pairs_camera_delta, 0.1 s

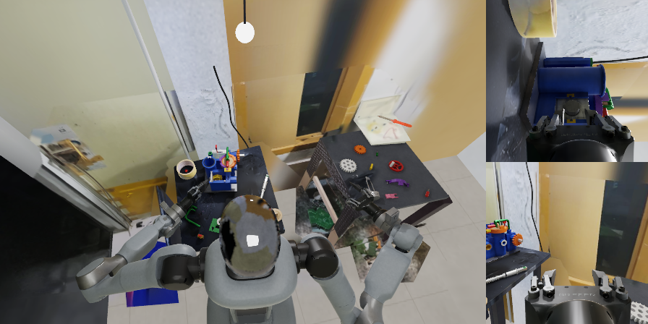R 456 112 1136, -48 -57 67, 85 -50 18, 61. L -188 107 1319, 63 -66 41, -2 -54 -84, 35. Camera 1247, -2 -54 -84

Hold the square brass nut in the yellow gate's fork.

R: position x=-6 y=-1 z=+7 rotation rx=-0.9 ry=+0.3 rz=-4.7 grip=-36 | L: position x=-17 y=+6 z=-30 rotation rx=+0.0 ry=-0.1 rz=+0.2 grip=+1
